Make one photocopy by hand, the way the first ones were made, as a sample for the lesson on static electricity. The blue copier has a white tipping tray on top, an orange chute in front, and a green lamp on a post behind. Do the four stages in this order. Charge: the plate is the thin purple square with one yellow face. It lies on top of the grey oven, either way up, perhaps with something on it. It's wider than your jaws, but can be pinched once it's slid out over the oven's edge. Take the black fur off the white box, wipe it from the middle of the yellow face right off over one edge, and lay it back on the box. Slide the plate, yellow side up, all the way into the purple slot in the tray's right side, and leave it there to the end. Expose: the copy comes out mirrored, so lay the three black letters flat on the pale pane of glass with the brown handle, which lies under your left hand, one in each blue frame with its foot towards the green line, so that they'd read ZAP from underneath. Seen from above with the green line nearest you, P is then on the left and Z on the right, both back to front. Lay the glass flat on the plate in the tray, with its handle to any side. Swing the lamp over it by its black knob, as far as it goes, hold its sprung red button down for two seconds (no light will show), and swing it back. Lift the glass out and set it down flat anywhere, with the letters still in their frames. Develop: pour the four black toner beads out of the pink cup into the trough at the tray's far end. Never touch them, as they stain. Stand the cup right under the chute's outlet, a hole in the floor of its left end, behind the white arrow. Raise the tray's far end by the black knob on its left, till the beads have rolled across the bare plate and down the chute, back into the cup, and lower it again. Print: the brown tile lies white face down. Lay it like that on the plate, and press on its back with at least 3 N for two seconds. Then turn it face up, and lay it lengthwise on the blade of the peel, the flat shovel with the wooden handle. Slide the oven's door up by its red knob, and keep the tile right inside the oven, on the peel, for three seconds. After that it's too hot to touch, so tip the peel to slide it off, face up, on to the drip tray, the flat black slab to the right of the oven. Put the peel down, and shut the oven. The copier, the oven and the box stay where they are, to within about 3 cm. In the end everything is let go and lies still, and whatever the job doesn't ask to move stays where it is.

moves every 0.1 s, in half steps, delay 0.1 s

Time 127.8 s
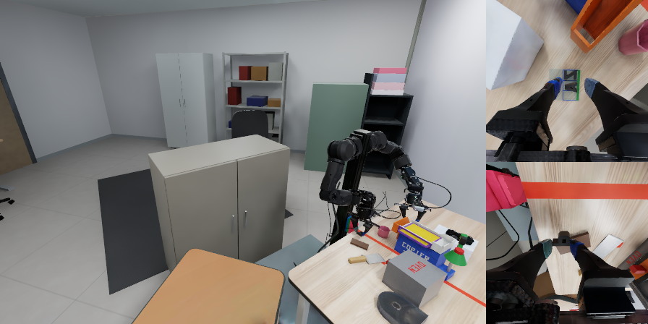C523 R654704491496600494555497417029e603640483 L728698505485590460406500535040e726619569

R506512516501502503500
R501512516
R503510514501502503500
R503510514
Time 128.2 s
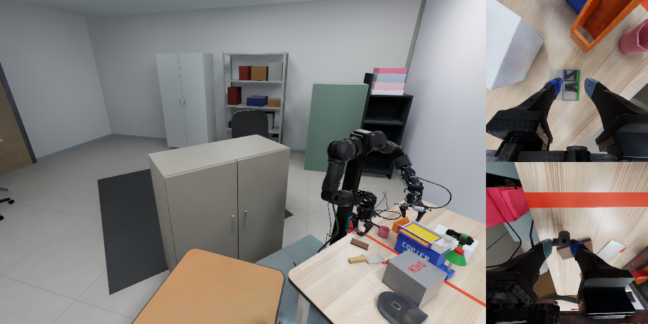C523 R655706494495600494554498416029e605642485 L728698505485590460406500535040e726619569

R504510515501502503500
R501508513e505510521
R500504510e502508518
R498502503
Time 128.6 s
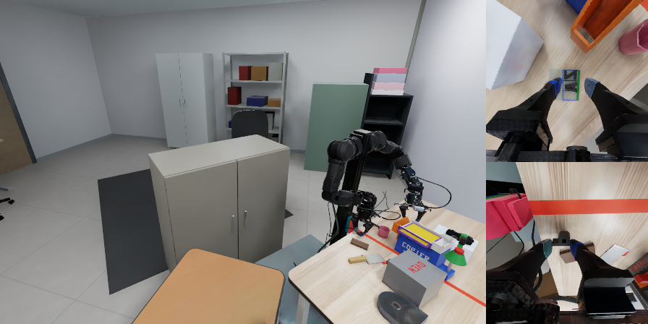C523 R656707496494600495553499415029e607643487 L728698505485590460406500535040e726619569

hold
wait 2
R499504502501500503500
R498510503
R498514503
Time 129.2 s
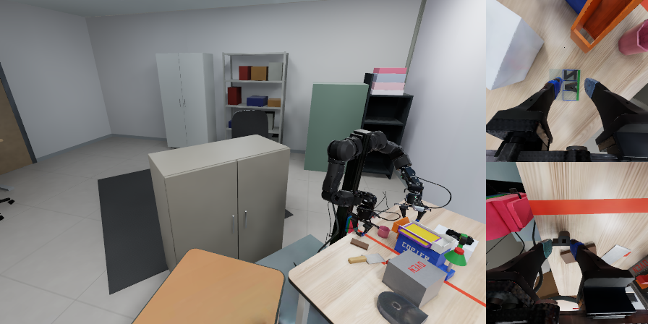C523 R655708496492600494553499415029e607644488 L728698505485590460406500535040e726619569

R499514502
R501514503
R499512504
R498506503
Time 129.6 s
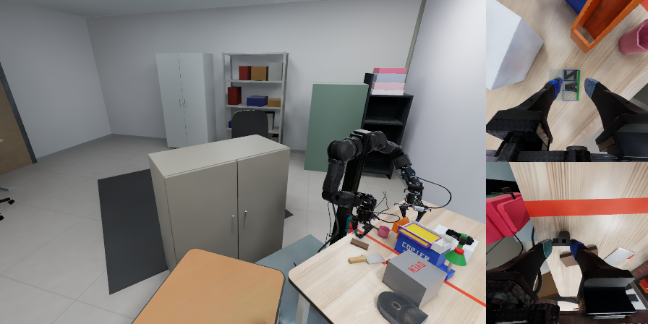C523 R655711495492600494553499415029e607644488 L728698505485590460406500535040e726619569

R499502504
hold
R498502503
R501502503
R499502504
R499502504
hold
R499502504
R499502502
hold
Re499504509
R501502503e499504509
R499502504
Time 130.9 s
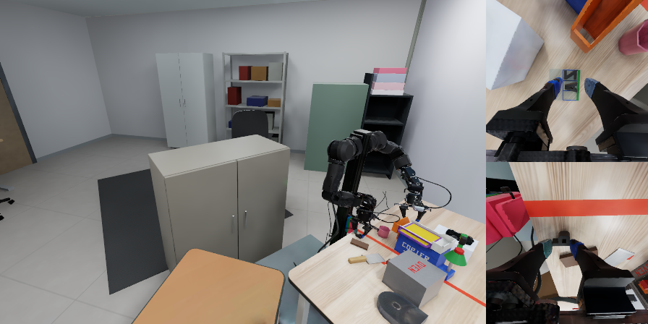C523 R655711495492599494553499415029e607644489 L728698505485590460406500535040e726619569

R498502503
R499502504
R498502503502500501519 L500500500501498498520
R498502503502500501519 L500500500501500498520
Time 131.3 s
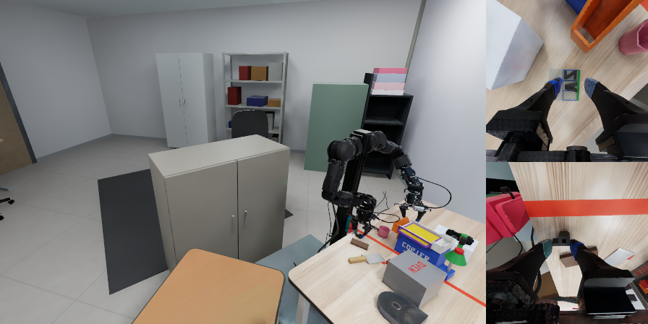C523 R655711495492599494553499415035e607644489 L728698505486591460406500535048e726619569

R501502503500500500512 L498500499500500500511
hold
hold
hold
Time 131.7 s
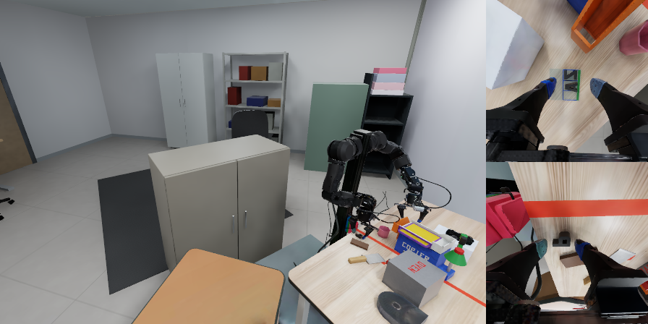C523 R655711496492599494553499415047e607644489 L728698505486591460406501535059e726618569

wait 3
R499494502
R499490502
R500474500 L497486505500504500500
R502460497 L492472512500508500500
R511440481500502493500 L480452518500516500500
R520426468502506487500 L468438522500522500500
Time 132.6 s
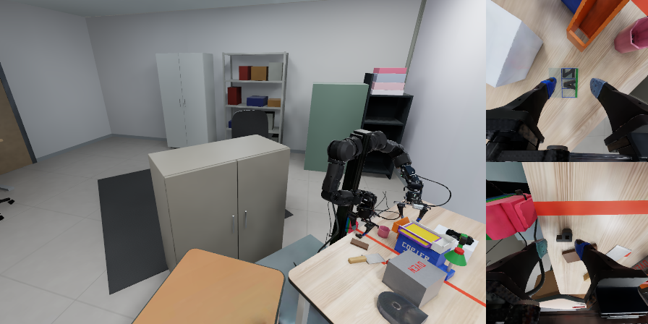C523 R655704497492600497553501415047e606643488 L726693508484591462408500540059e727615571

R531434448502508480500 L449452511499522502500
R539448440503510475500e489472449 L438474498497522501500
R536456435503510475500e490468444 L427484493499522502500
R523470453499506484500 L455492498500514500500
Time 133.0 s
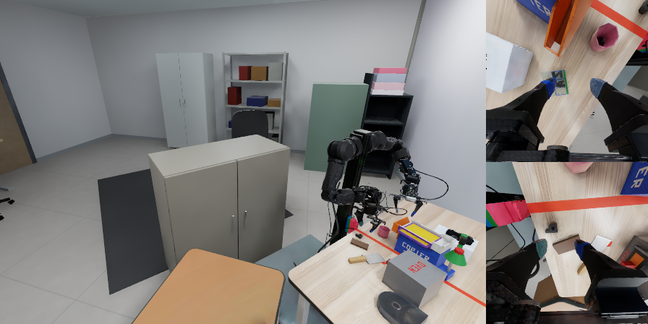C523 R661694487507600501547497412047e604640482 L716686509478591464415501552059e727611574

R522470457500506486500 L449500496500514500500
R531462451505508479500 L439504494501516498500
R537454433503512475500e491468460 L415502492499520504500
R522470457500508486500e495472465 L446502497501512503500
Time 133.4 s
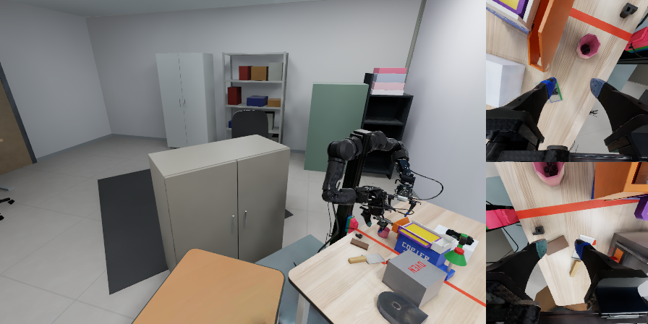C523 R667687479520598504542495409047e602636477 L705685507475591466421502561059e727614572

R521470456499506487500 L450504499502512501500
R529464452504508481500 L437504496500516500500
R535456432502512477500 L417502494499520504500
R519472455500508486500 L448502498501512503500
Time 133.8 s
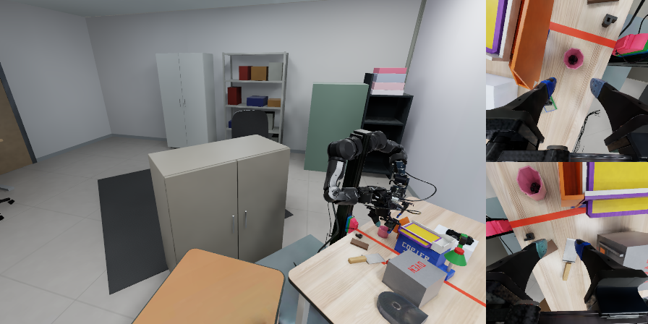C523 R673681471532594506536493407047e601632472 L694686505472591468427501568059e726619569

R520472458500506486500 L449506496502512501500
R527464451504508481500e499478480 L439510494503514499500e478546482
R535454432503512478500e500474476 L418508489501518503500e470556477
R519470452499508487500 L451504490498510503500
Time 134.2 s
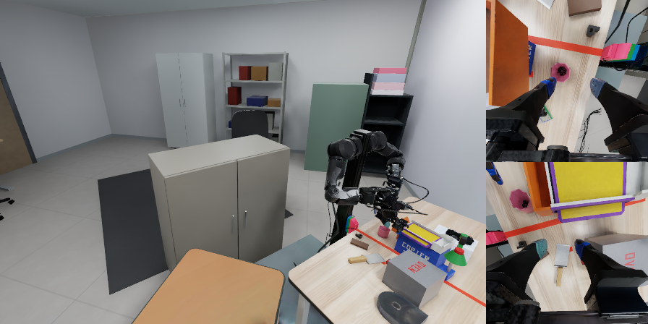C523 R678675463544589507530493405047e601629469 L682688504470591472433500575059e723626565

R520470458502508487500 L456512489499508502500
R527464451504510481500 L449524486500510500500
R536452435503512475500 L427528483501512503500
R520470460503506485500 L459520493502506501500e466536486
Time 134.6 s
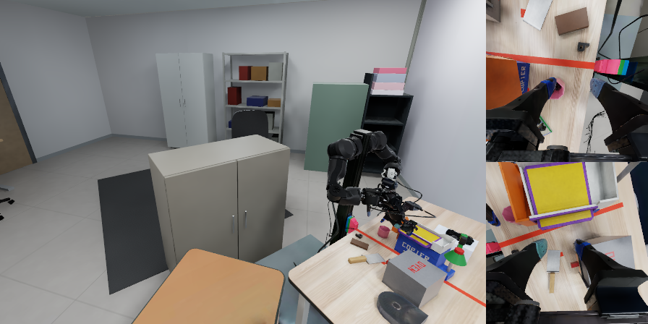C523 R683669454555583507523493403047e602627467 L672690500467590473439502579059e718633560

R520470458502508487500e505480482 L459522493502506501500e461536490
R529462452504508481500e509478480 L451530486501506498500
R532454437503512478500 L433530480502508501500
R517472458502508487500 L459522493502506501500
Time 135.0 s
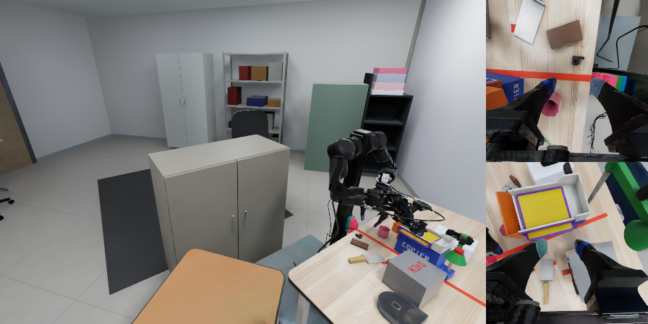C523 R688663446565575506516494402047e604625464 L662695497466590474442501582059e711640556

R520468460502508487500 L472528498502504501500
R530460453504508481500 L475538495501504498500e462522495
R535450439504512476500 L462542495502506501500e453526494
R520468460503508485500e511478484 L475524497
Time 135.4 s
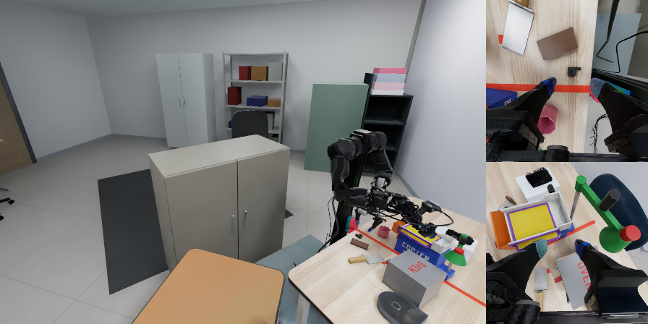C523 R693657437574567504510496401047e607623463 L656701496465591476445501584059e705643553

R520468460503506485500e513476482 L496510499
R523466453503508485500
R524462448504510483500
R523466463504506483500
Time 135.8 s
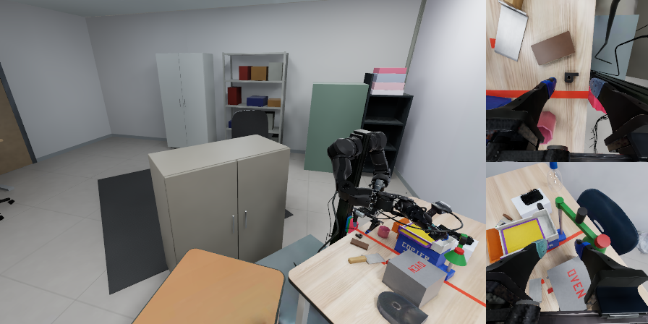C523 R698651430581558503505498400047e610621460 L656703496465591476445501583059e703645553

R512478476501504491500
R514484480499504494500e510482490
R520486482500504493500e514480487
R518488481499504494500 Le491504506
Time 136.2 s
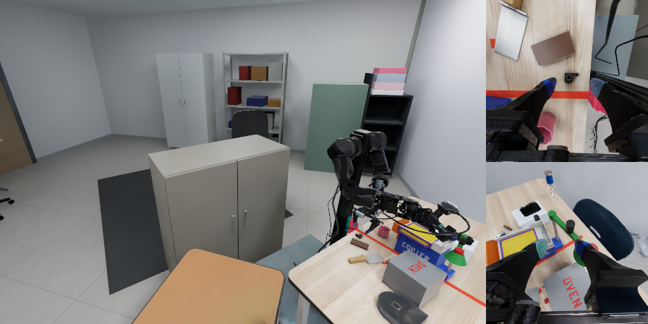C523 R701648426585553502502500400047e614619459 L656703496465591476445501583059e703645553

R513490485501502496500 Le491504506
R512488486
R512490486499502494500
R514490487
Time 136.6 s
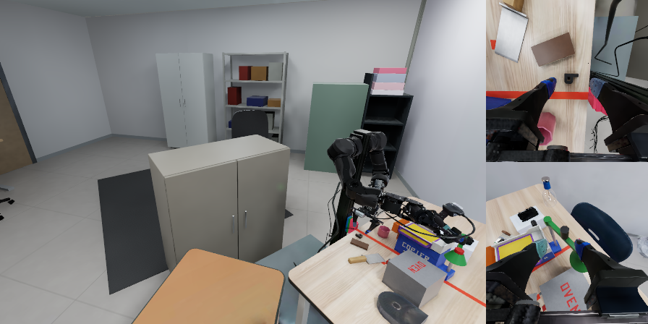C523 R704647423587550501500501400047e617618458 L656702496465590476445501583059e702645554

R512490489499502497500e510484492
R510488490e506480492
R501492491
R499494494
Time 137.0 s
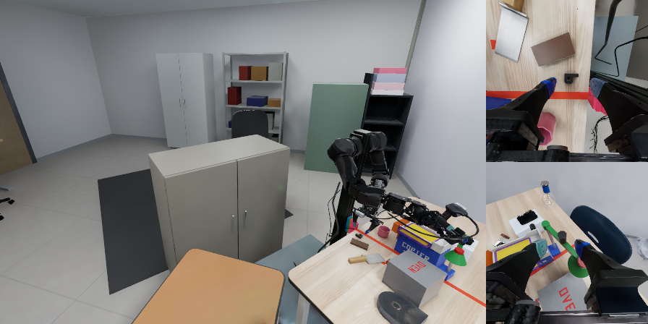C523 R705647422587549501500501400047e618616458 L656702496465590476445501583059e702645554

R501492496
R502492497
R501492496
R499492497
R499492497
R501492498
R501494498
R501492498
R499494497
R501494498
R501494498
R499494497 L501506498
R499494497 L501510498501502498500
R501494498 L501518498
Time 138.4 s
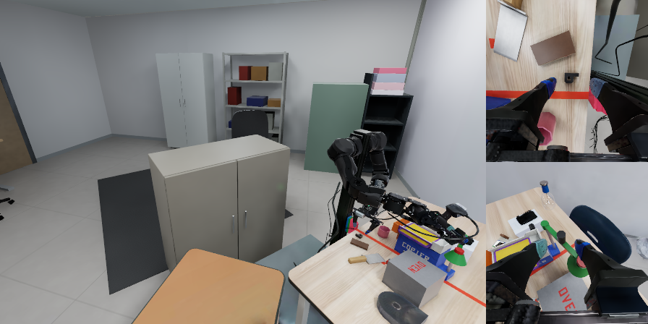C523 R705647422587549500500501400047e618616458 L656704496466591477445500584059e701645553

R501494498 L499520497
R499494497 L503518499
R499494497 L500514500
R501494498 L498512499
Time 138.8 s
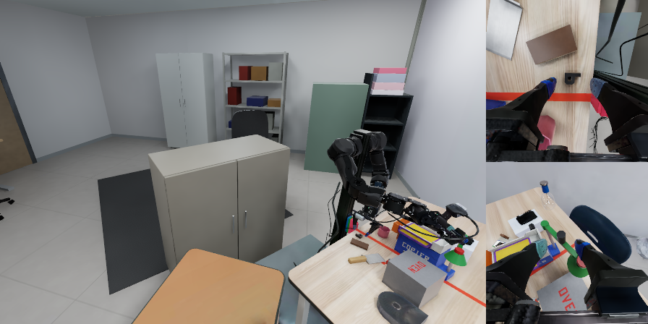C523 R705647422587549500500501400047e618616458 L657707496466591477445500583059e701646553

R501494498 L498514499
R499494497 L498514499
R499494497 L499512497
R501494498 L499506497
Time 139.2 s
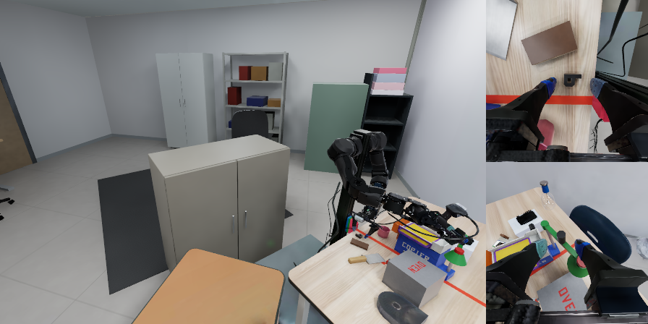C523 R705647422587549500500501400047e618616458 L656710496465591477445500584059e700646552

R501494498
R501494498
R501496498
R501496498
